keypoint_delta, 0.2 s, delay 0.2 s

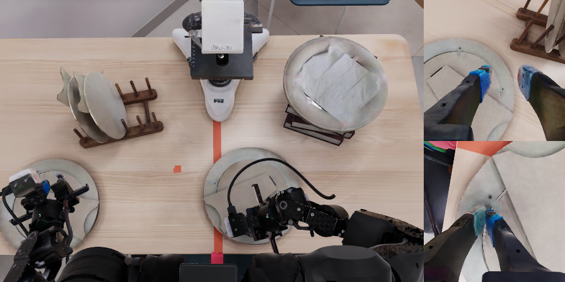R 73 967 129, -37 92 -12, -26 2 97, 0. L -347 845 218, -26 58 77, 90 -15 41, 27. Camera 998, -1 94 34, 100 1 0

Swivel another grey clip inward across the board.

R499481504500500504500500504 L499502498496500499504498503
